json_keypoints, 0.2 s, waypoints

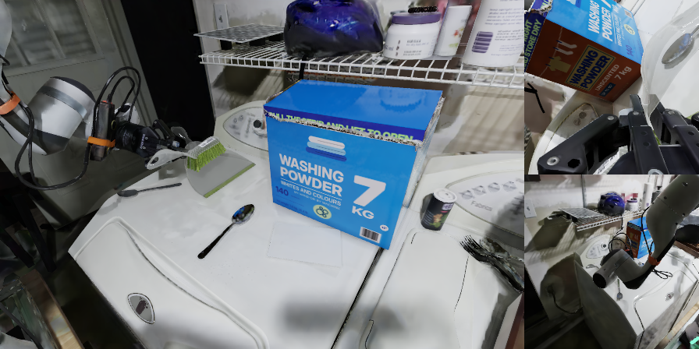R 494 58 133, 42 -87 -26, -52 1 -86, 10. Camera 200 -482 451, 61 55 -57, 63 -77 -7
{"arm": {"points": [444.5, 162.4, 163.8, 502.1, 57.7, 145.4, 486.8, 58.0, 120.0]}}

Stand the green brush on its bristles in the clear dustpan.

{"arm": {"points": [455.0, 171.8, 133.9, 515.0, 67.9, 123.3, 504.5, 65.6, 106.2]}}
